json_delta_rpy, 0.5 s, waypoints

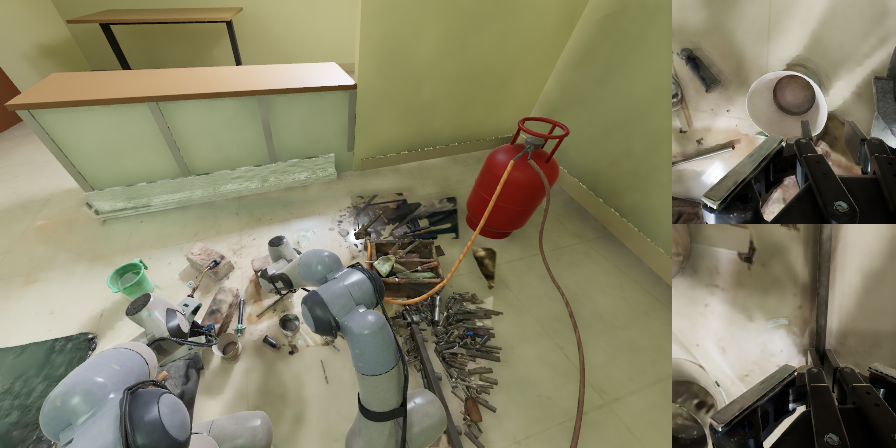R 588 108 19, -1 -2 -100, 77 64 -2, 9. L 317 377 137, 6 -17 -98, -30 94 -18, 35. Camera -85 -66 1115, 70 -4 -71, -7 -100 -1

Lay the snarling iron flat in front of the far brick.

{"right": {"position": {"x": 4.5, "y": 9.7, "z": 0.3}, "rotation": {"roll": 1.0, "pitch": -0.6, "yaw": -0.3}, "grip": 0.00}, "left": {"position": {"x": -5.7, "y": 0.6, "z": -9.3}, "rotation": {"roll": 0.2, "pitch": 0.7, "yaw": 2.0}, "grip": 0.41}}
